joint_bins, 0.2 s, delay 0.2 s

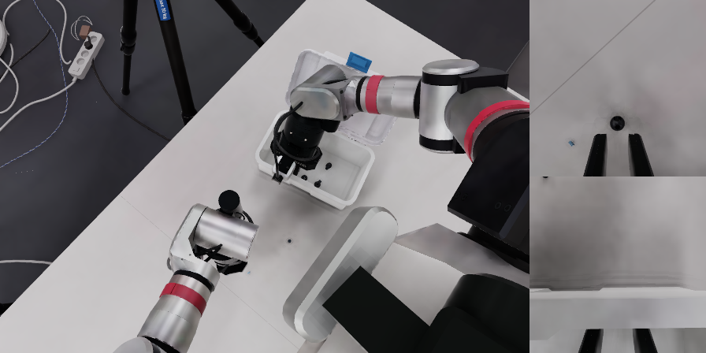R joints -36 -45 36 -59 100 -60 -13, 301 -273 27, -6 37 -93, 99 17 0, 27. L joints -66 11 -77 -59 50 66 -32, 281 -24 39, 0 0 -100, 78 -63 0, 18. Camera 151 19 940, 19 -24 -95, -78 -62 0

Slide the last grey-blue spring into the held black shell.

130 123 127 119 128 126 134 78 128 128 128 128 128 128 128 54
